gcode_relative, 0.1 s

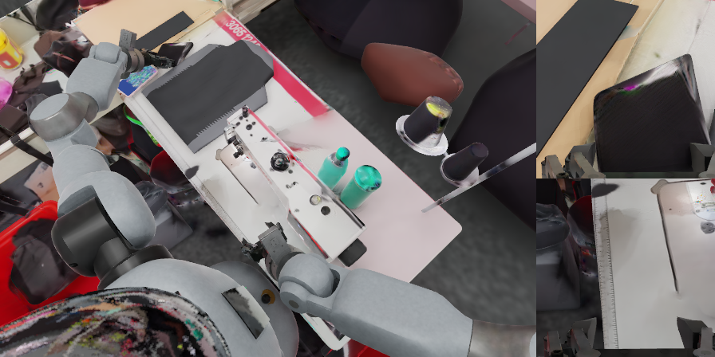R 202 139 232, 6 58 -81, 99 -11 0, 67. L 386 889 87, 65 29 -70, 41 -91 0, 74. Camera 118 -10 1069, 23 27 -94, 76 -65 0

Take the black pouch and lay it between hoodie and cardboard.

T1 G91 G1 X0.0 Y0.0 Z0.0 A0.0 B0.0 C0.0 S66.7
T2 G91 G1 X-0.1 Y0.1 Z1.9 A0.0 B0.0 C0.0 S74.7
